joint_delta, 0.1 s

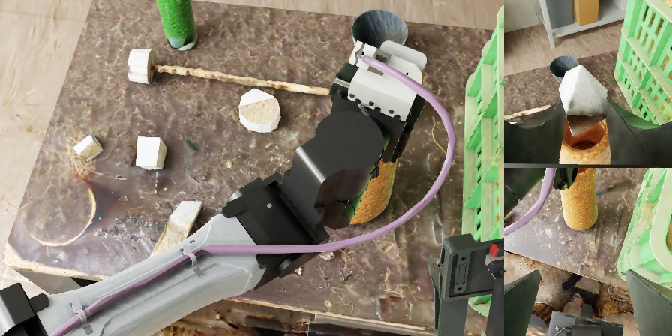R joints 9 44 89 -75 -1 -1, 153 -203 368, 85 15 -50, 18 -98 0, 87. L joints -53 97 76 16 -28 -1, 373 -145 302, 90 -44 -7, -44 -90 -1, 38. Camera -3 -17 868, 44 4 -90, 2 -100 -3

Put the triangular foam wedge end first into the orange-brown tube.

L503511481500493501462
